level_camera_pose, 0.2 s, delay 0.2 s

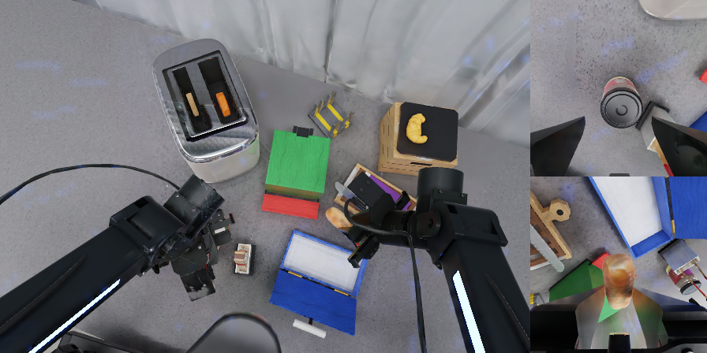R 158 654 80, -50 85 15, -68 -28 -67, 30. L -132 673 56, 1 100 3, 94 -2 35, 73. Camera 797, 0 97 26, 100 0 0
R540663270450585515432472433030 L467668264501600503594498535073

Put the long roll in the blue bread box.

R531670262448585504447472420000 L467668264501600503594498534074
